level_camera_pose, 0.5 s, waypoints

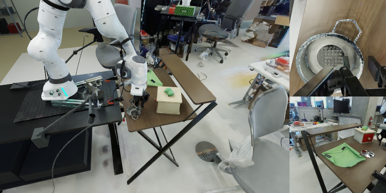R -33 704 702, -1 100 0, 82 1 57, 35. Camera 733, 0 66 75, 100 0 0
R492676426499600500582501557035

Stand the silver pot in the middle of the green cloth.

R492677425499600500582501557032
